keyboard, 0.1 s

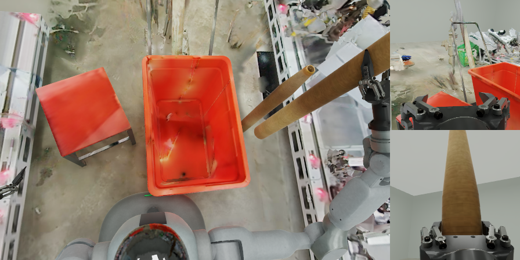R 492 389 337, -38 -43 82, 90 1 43, 68. L -460 840 124, 34 26 91, 94 -1 -34, 97. Camera 1533, 16 94 29, 99 -17 0

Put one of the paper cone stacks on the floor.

R> d4 f7 i1 e1 x41
